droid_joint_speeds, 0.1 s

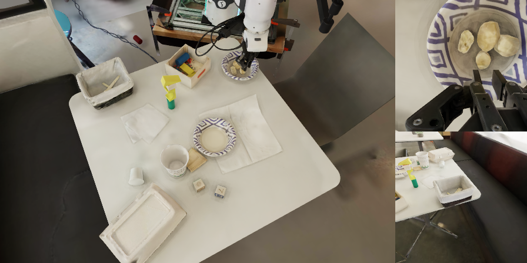R joints 31 -2 -5 -168 0 166 -31, 297 145 53, -1 0 -100, -83 56 1, 22. Camera 1040 103 890, -44 -9 -89, -20 98 0

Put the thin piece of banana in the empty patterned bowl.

[-0.08, -0.78, 0.09, 0.00, 0.03, -0.80, -0.03, 0.75]
